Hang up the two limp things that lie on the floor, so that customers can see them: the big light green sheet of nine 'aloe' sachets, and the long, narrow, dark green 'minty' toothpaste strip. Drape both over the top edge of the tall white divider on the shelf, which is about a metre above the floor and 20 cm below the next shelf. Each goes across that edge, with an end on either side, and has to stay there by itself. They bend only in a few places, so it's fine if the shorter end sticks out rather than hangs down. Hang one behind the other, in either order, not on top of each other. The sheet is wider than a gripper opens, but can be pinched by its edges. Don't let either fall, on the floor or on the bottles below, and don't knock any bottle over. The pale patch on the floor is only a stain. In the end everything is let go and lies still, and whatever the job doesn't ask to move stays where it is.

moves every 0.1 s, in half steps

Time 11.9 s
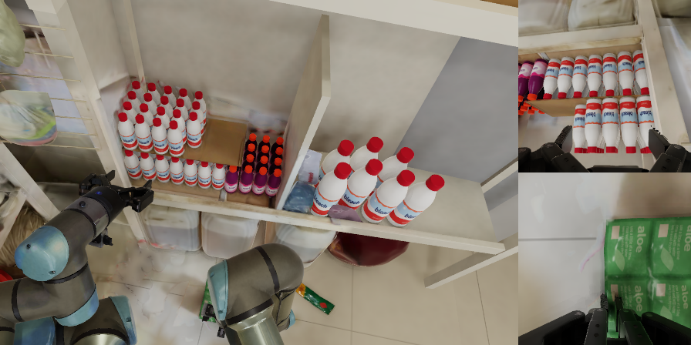C557 R514865299500600500520500598010 L448686355520554582403500524087

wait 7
R500482502
R500466502
R502434500
R502414498
R502394498
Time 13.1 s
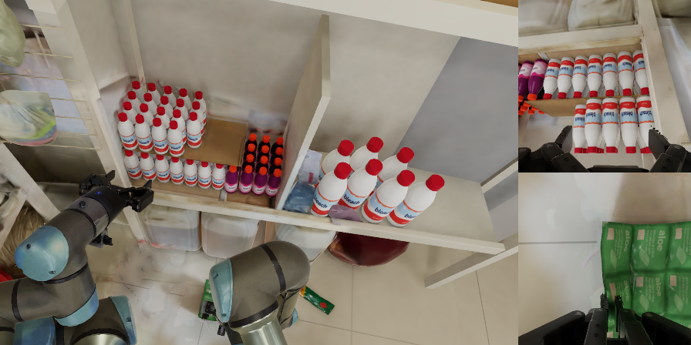C557 R514852299500600500520500598010 L448686355520554582403500524087

R502388498
R502386498
R502384500
R502384500
R502384500
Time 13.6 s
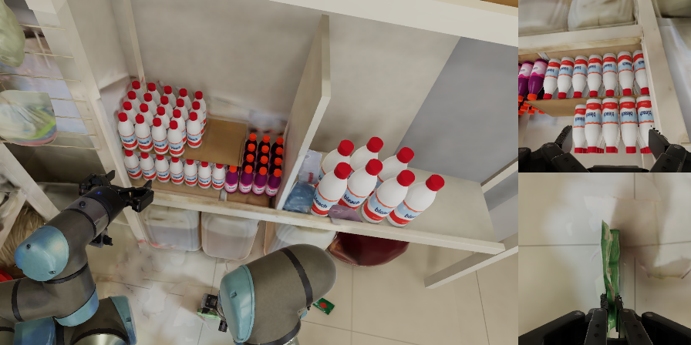C557 R514825299500600500520500598010 L448686355520554582403500524087

R506380503502500500491
R513376508504498499491
R522368515508498499491
R529364520510496499491
R536358526512496498491
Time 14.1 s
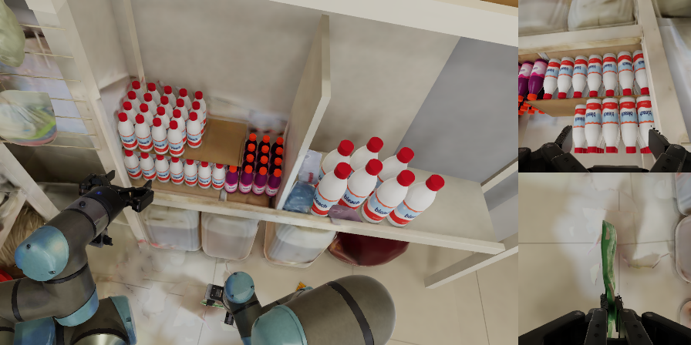C557 R518795303500600505519495598010 L448686355520554582403500524087

R542354527514496496491
R544352529516496496491
R544352530516496498491
R542352531514494498491
R544352530514496498491
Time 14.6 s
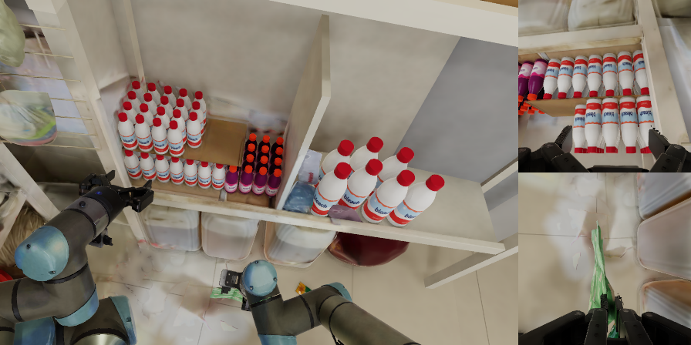C557 R528761310502599517515483597010 L448686355520554582403500524087

R542352531514496496491
R544352530516496498491
R540352531516494498491
R542350529516496498491
R536350528516496498491
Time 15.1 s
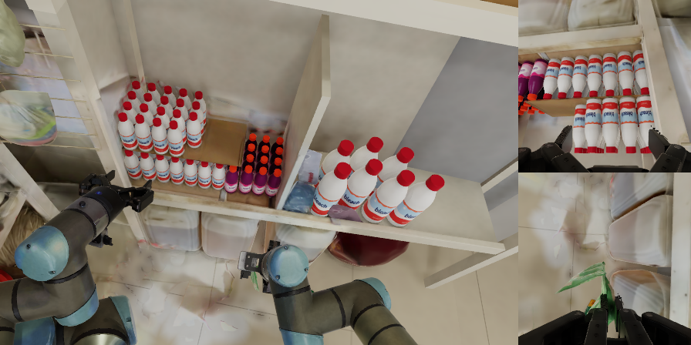C557 R537726317503596529511470595010 L448686355520554582403500524087

R535350524518496498491
R529350522520496497491
R527348521522498497491
R520346517524498497491
R518346514526498497491
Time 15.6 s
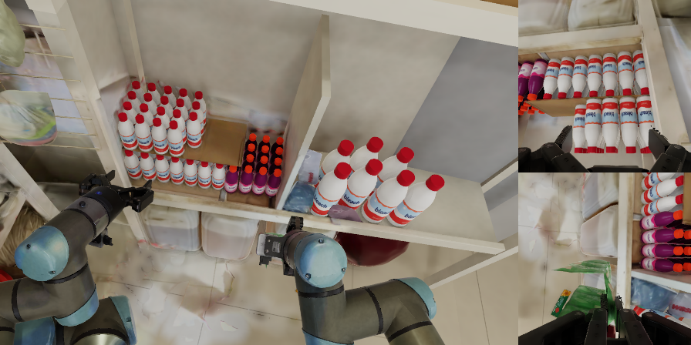C557 R543690321504589546508454588010 L448686355520554582403500524087

R513346508526500497491
R509346507528500496491
R504344503528500496491
R503342504530500496491
R500342502530500498491
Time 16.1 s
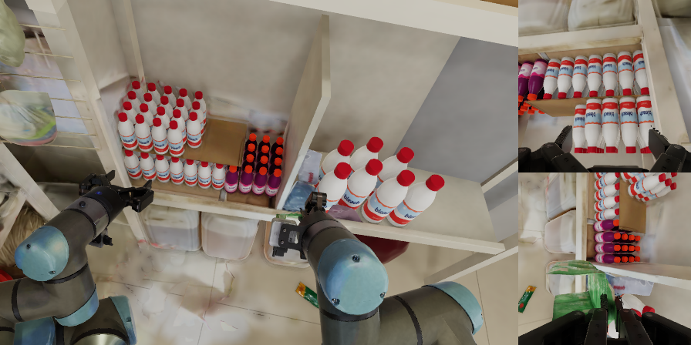C557 R545654323506576565507435576010 L448686355520554582403500524087

R500344502532500498491
R500342502532500498491
R500342502532500496491
R500350502528500496491
R500360502528500496491
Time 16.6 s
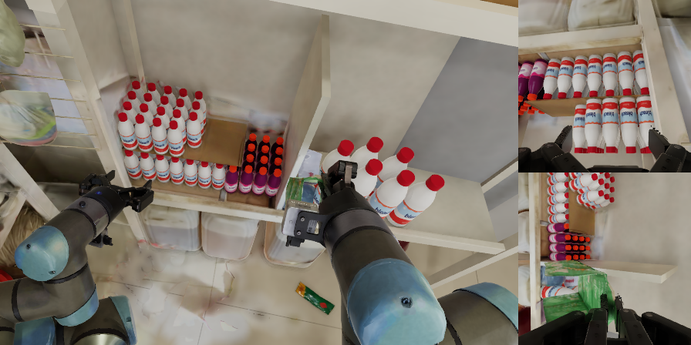C557 R545618323507557582505418557010 L448686355520554582403500524087

R501396504520500497491
R500426502516500498491
R500466502
R498486502
hold
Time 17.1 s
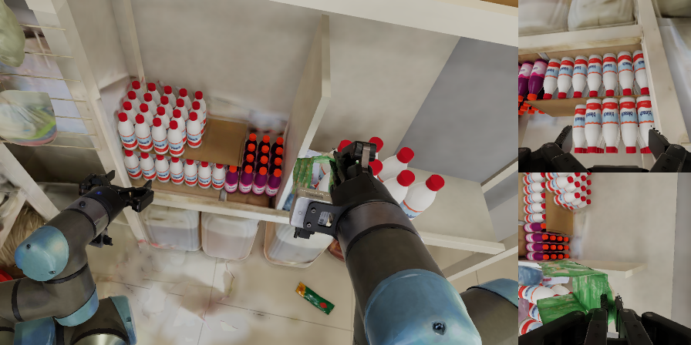C557 R545605323508549587504413549010 L448686355520554582403500524087

hold
hold
hold
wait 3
R500494500506500499491
R500488500514500498491
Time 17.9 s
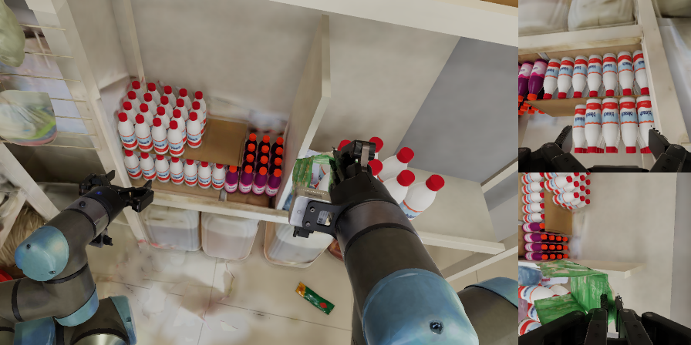C557 R545604323508548588504412547010 L448686355520554582403500524087

R500478502528500496491
R500468502538500497491
R500462502548500496491
R500458500550502495491
R498458502552502493491
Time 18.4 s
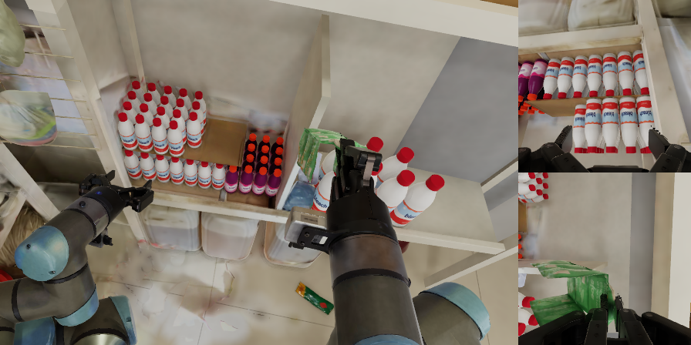C557 R545596324510515598501401515010 L448686355520554582403500524087

R498458502550502495491
R498460502550500495491
R498460502550500495491
R501466520544502494491
R503472536536502495491
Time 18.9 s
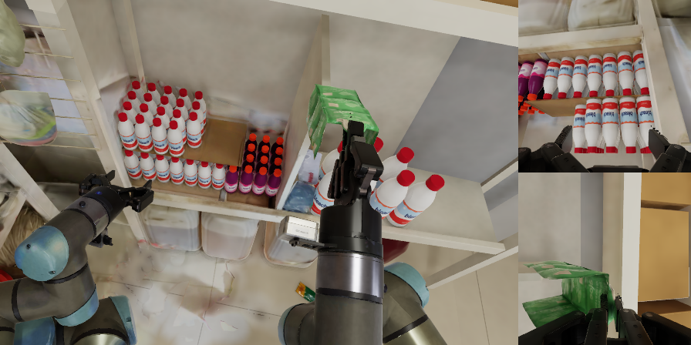C557 R545586326510477597498403477010 L448686355520554582403500524087

R508486578518502498491
R512494605508500499491
R515502627
R514502625
R513502627
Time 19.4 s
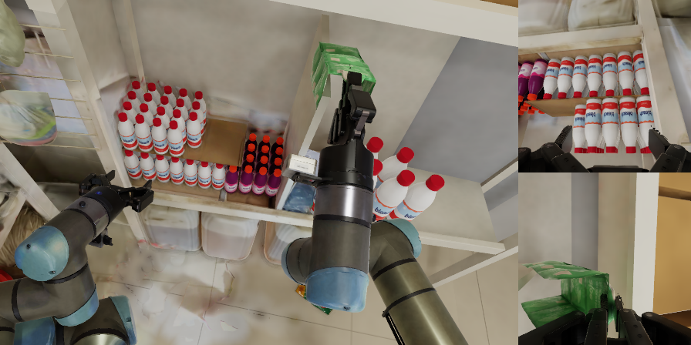C557 R547585351511471595497404471010 L448686355520554582403500524087

R515502627498500500491
R513502627
R515502627
R513504627
R515504627
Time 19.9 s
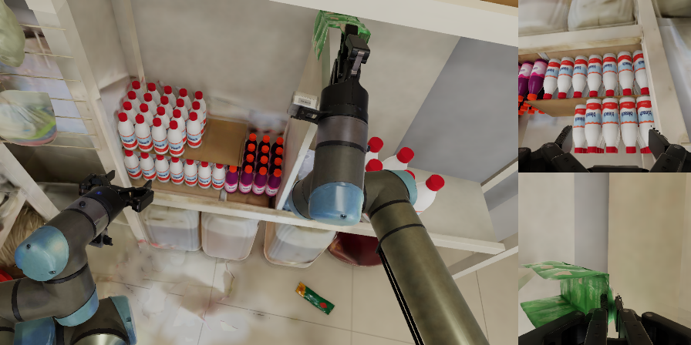C557 R550585380511472595497404472010 L448686355520554582403500524087

R511514599488500502491
R509524571478500503491
R504536530466500502491
R501540508462500503491
R499544492458500505491
